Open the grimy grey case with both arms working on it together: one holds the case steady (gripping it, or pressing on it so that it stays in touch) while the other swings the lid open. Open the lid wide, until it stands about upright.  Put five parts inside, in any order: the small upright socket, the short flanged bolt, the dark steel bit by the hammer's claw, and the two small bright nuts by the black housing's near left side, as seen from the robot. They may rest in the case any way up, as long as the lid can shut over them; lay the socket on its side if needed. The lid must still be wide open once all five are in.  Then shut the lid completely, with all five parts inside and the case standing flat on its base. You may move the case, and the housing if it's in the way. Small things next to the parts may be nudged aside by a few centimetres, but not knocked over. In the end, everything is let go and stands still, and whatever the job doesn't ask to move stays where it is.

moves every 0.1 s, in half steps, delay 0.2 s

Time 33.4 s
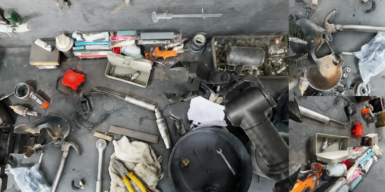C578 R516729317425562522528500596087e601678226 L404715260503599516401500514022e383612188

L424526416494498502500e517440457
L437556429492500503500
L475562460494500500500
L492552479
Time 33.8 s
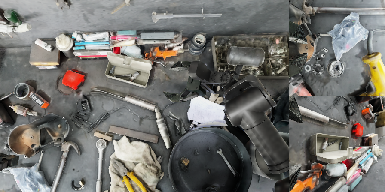C578 R516729317425562522528500596087e601678226 L388720245501599514401499515022e385602177

L504530494
L503512492
L500502496
L500502496
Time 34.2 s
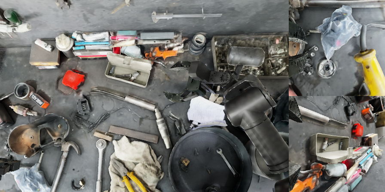C578 R516729317425562522528500596087e601678226 L387726243501599513401499514022e384603179

L500502496
L500502496
L502502496
L502502496
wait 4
L494508502502510498500
L488514503504520496500
L476526504508538497500
L467536506512554497500
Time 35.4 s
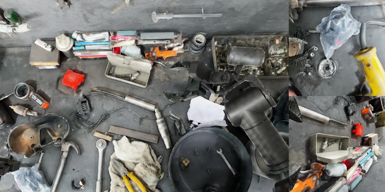C578 R516729317425562522528500596087e601678226 L386727244504599514402501521022e384603179

L468544498510554495500
L468548496508552495500
L484558501504530496500
L498566504500508500500
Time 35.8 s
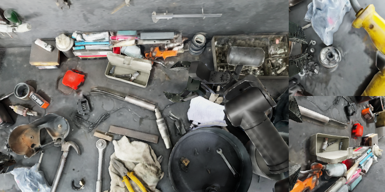C578 R516729317425562522528500596087e601678226 L380735246514597520419499558022e384605181

L509558509e491536535
L507546509e496528530
L505526508
L509510515
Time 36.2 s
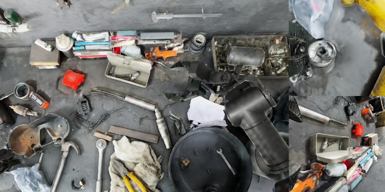C578 R516729317425562522528500596087e601678226 L381746247514597519421499561022e382611186

L507502519
L509502519
L509502515502502498478
L509502511502502498478
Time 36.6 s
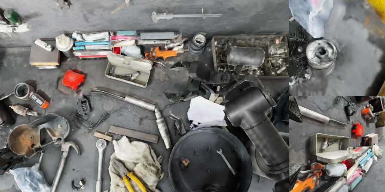C578 R516729317425562522528500596087e601678226 L382747249514597519421500561023e382613188

L508502505500500498484
L506504502500500500489
L504492500500500500489
L502480498500500500489
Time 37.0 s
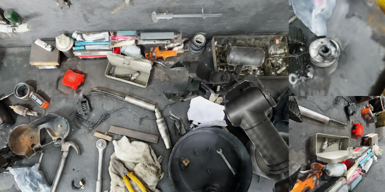C578 R516729317425562522528500596087e601678226 L382747250514597519421499561012e382613187

L496454494
L488436495
L484424493
L486418493
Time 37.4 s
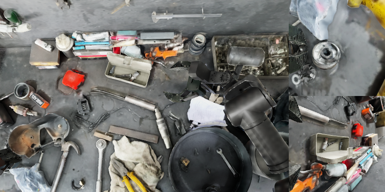C578 R516729317425562522528500596087e601678226 L382740248515597519421500561012e383608185

L488436495
L492456499e511462493
L498478502e506478504
L496492502
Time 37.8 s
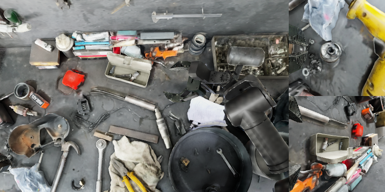C578 R516729317425562522528500596087e601678226 L380728246515597519421500561012e385600180

hold
L500498504
L500498504
L500498504
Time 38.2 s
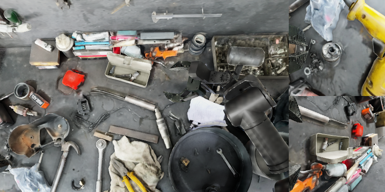C578 R516729317425562522528500596087e601678226 L380727246514597519421500561012e386597180

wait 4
L496480496
L495462492
L521448516
L553444542500498500490
L589464573500498500490
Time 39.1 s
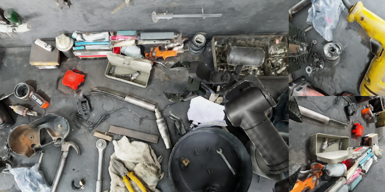C578 R516729317425562522528500596087e601678226 L380721245514597518420500560012e386596180

L602484586498496502490
L621496595498498500490e475568570
L617494597500498500490e478590579
L613498591498498500490
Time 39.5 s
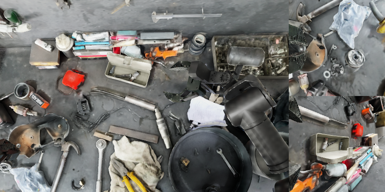C578 R516729317425562522528500596087e601678226 L398717261512598517417500556012e384604187

L615498593500496500490
L619498599502496500490
L619498599500496498490
L619502601500496498490
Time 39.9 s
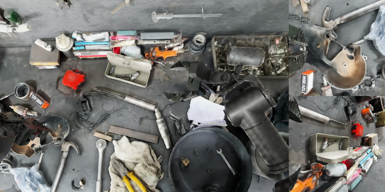C578 R516729317425562522528500596087e601678226 L419719277508599515415499553012e386627206

L611506601500496500490
L605512594498496502490
L608516590498494500490
L608520586496494502490e589498603
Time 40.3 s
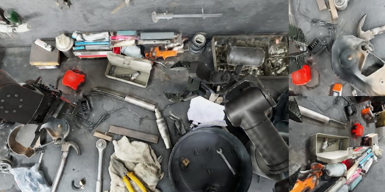C578 R516729317425562522528500596087e601678226 L442721296508599514413500550012e400643231

L606522586496496502490e597486598
L602520590498496504490
L604520588498494504490
L589526571
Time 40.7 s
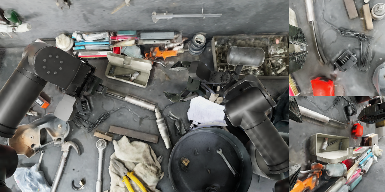C578 R516729317425562522528500596087e601678226 L463726313507599512411500546012e419644250

L572532558498498502490e597468549
L537548537e566478529
L510554525
L495556508500498504514
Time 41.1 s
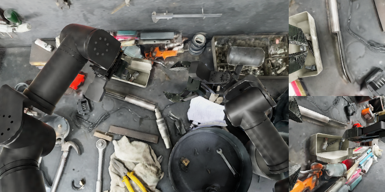C578 R516729317425562522528500596087e601678226 L479733325507599511410501545012e438642260

L500550502500500502508
L498528498500500500506
L498510496
hold
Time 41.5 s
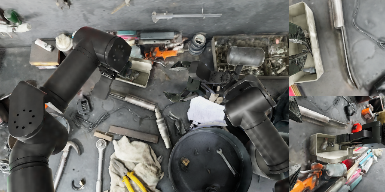C578 R516729317425562522528500596087e601678226 L479742326505599511410500544019e443642261

hold
hold
hold
L498480498
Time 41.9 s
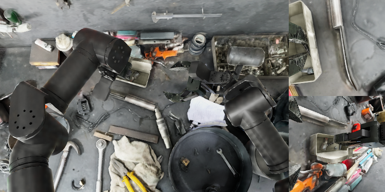C578 R516729317425562522528500596087e601678226 L479742326505599511410500544019e442642261

L498462496
L479432482
L462412467
L426430442502496500500
L410460421e368490438
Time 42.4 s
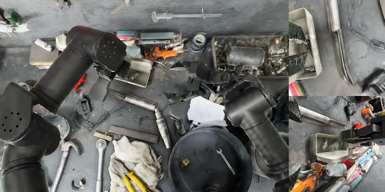C578 R516729317425562522528500596087e601678226 L475730322505599511410500543019e433641258

L395478406498496500500e367480424
L393474408
L396474410500496502500
L399478408
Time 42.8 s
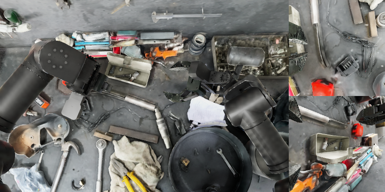C578 R516729317425562522528500596087e601678226 L456722305505599511409500541019e409638245

L399480408500496500500
L397482406500496500500
L397486406500496500500
L397488406500496502500
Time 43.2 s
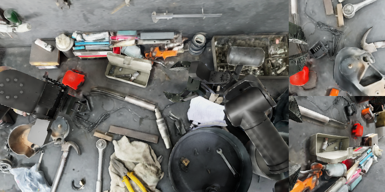C578 R516729317425562522528500596087e601678226 L436718287505599512407500538019e392632225

L397492404500496502500
L397496404498496500500
L395498402498494502500
L397498404500494502500
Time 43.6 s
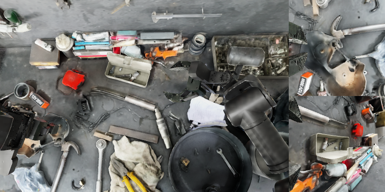C578 R516729317425562522528500596087e601678226 L415716269505599512407501536019e384621202

L397500398498496502500
L398500396496494502500
L416528415496494500500
L435554433e512464475
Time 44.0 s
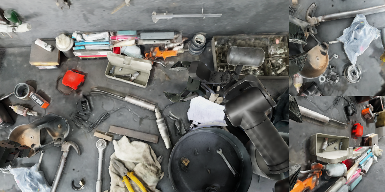C578 R516729317425562522528500596087e601678226 L394715251504599513405500532019e383608182

L469562460e502486506
L488554477
L502532494
L500512496
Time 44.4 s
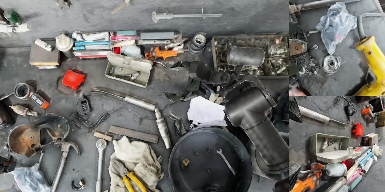C578 R516729317425562522528500596087e601678226 L386725244504599512405500531019e385603177

L498502496
hold
hold
hold
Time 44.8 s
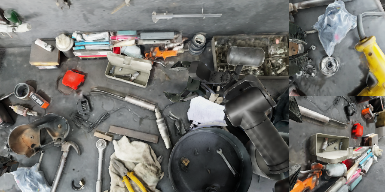C578 R516729317425562522528500596087e601678226 L386727243504599511405500531019e384604179

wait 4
L502516504504508498500
L503530508510516497500
L506552504510522495500
L506566504510524495500
L508572505504514496500
L508568503
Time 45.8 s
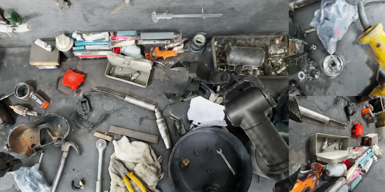C578 R516729317425562522528500596087e601678226 L387735247509598519411499545019e384607180

L505552508
L504538506
L502524504
L502516502
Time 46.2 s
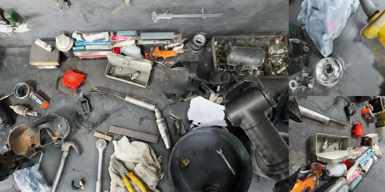C578 R516729317425562522528500596087e601678226 L388746248510598519411500546019e382613185

L500508502502500500481
L498504502502500500481
L502504498500500500487
L498500500498500500489
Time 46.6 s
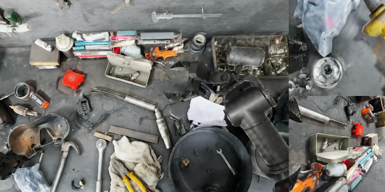C578 R516729317425562522528500596087e601678226 L388747248510598520411500546012e382614186

L498486498500500500489
L496474496500500500489
L494452496
L494436496
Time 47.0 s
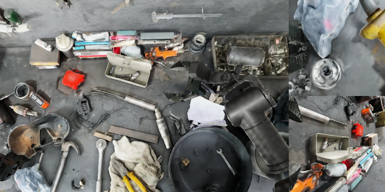C578 R516729317425562522528500596087e601678226 L388745246510598519411500546012e383611184

L490424495e512436475
L490420493e516430477
L491440489
L494460494
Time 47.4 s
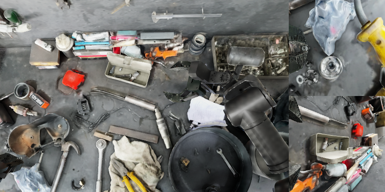C578 R516729317425562522528500596087e601678226 L387731245510598519411500546012e384603179

L500480498
L500492502
L502498504
L500498504
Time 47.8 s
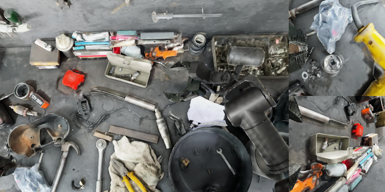C578 R516729317425562522528500596087e601678226 L386726243510598519411500546012e386597177

L500498504
L500498504
L500498504
hold
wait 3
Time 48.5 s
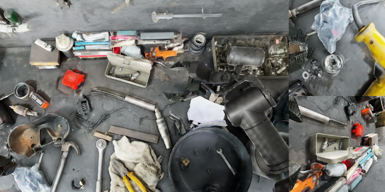C578 R516729317425562522528500596087e601678226 L386726244510598519411500546012e386597177

L498482498
L496466494
L519452517
L547450542
L577466576500502502490
L591488593
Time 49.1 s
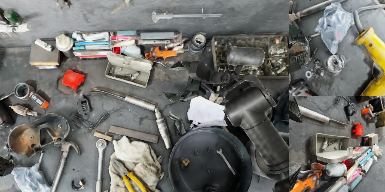C578 R516729317425562522528500596087e601678226 L390718246510598518411500545012e386597178

L604496604e473582588
L599496602500502500490e483598597
L595500595
L603502598498502498490
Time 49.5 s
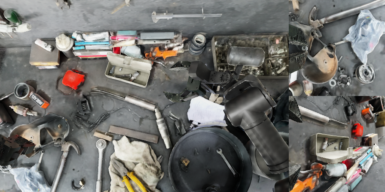C578 R516729317425562522528500596087e601678226 L408717264507598516411499545012e384612192

L601502602
L602502606502500498490
L599508602500498500490
L599514598
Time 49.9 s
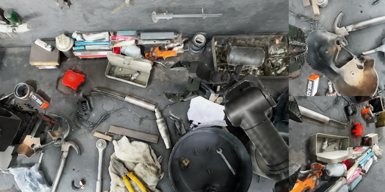C578 R516729317425562522528500596087e601678226 L427718282507599515411499545012e389634214

L597518596498500500490e576518614
L595520593e580500608
L591520595498500504490
L591522593
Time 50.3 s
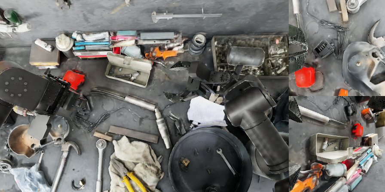C578 R516729317425562522528500596087e601678226 L447722301507599514411500545012e404643237

L592524589498498502490
L592524587496498502490e618468583
L575530572e605462566
L547532564
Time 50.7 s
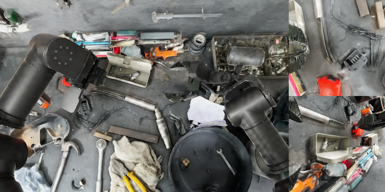C578 R516729317425562522528500596087e601678226 L466728319507599511410502544012e424642254

L519550536
L513560517
L498558504498498502514
L498552498498500502509
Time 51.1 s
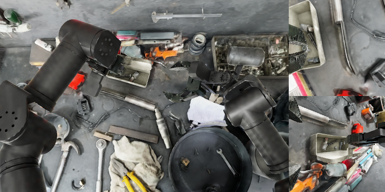C578 R516729317425562522528500596087e601678226 L473735328506599512410500544012e439639261

L496530500500500502507
L498514496
L498504498
L498504498
